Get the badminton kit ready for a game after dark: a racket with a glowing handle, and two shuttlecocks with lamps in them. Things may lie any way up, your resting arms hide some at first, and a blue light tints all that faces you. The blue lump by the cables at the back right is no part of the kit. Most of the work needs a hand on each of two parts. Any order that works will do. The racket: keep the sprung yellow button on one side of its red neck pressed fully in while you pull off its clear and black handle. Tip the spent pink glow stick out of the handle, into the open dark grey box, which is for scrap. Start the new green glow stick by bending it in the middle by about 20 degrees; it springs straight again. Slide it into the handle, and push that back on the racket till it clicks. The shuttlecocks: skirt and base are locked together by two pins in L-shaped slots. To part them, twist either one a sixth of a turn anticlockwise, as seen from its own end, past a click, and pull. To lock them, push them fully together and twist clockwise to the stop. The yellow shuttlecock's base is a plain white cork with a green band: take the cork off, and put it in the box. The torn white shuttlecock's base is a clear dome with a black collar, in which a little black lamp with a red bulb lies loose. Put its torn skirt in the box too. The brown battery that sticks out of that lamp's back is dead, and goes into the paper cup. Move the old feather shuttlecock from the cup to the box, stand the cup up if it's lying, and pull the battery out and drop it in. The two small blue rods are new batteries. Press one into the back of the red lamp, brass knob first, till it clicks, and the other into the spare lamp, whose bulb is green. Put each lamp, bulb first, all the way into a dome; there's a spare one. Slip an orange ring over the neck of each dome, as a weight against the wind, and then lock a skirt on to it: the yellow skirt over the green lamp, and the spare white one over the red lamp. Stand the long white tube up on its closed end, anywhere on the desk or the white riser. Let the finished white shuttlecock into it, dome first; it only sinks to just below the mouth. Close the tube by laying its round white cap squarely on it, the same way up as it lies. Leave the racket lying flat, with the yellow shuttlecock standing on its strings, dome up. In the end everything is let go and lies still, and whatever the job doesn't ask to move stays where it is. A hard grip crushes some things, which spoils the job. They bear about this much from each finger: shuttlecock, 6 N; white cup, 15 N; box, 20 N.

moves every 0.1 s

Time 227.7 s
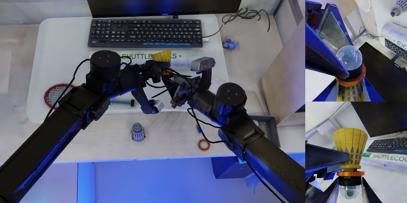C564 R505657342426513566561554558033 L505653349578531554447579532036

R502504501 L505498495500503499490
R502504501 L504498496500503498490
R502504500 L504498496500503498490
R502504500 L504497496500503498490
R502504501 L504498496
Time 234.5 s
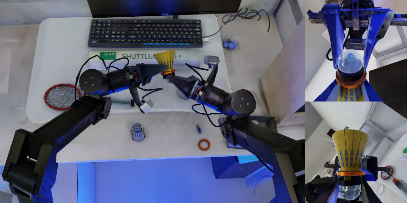C564 R506656342410475535500581559033 L507653348595474515514583555034

R500505501 L498496505501496499490
R499504502 L498495506501496499490
R499504502 L498495506501495498490
R499504502497501499490 L497495506501495498490
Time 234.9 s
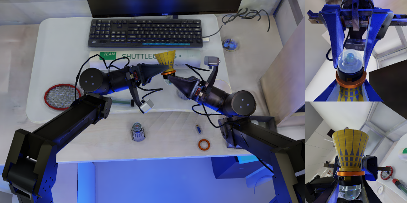C564 R506656341410474535500581559033 L507653348596475514514583555034

R499505502497501499490 L497495506501495498490
R498505502497500499490 L497495506501495498490
R499505502 L497495506501495498490
R499505502 L497495506501495498490
R498504502 L497495506501495498490
R498505502 L497495506501495498490
R498505502 L497495506501495498490
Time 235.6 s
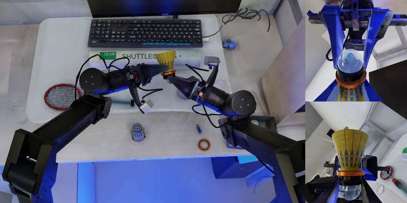C564 R506656341410475535500581559033 L507653348596475514513582555034

R499504502 L497496506500495498490
R499504502 L497496506500496498490
R498505502 L497496506500496498490
R498505502 L497496505500496498490
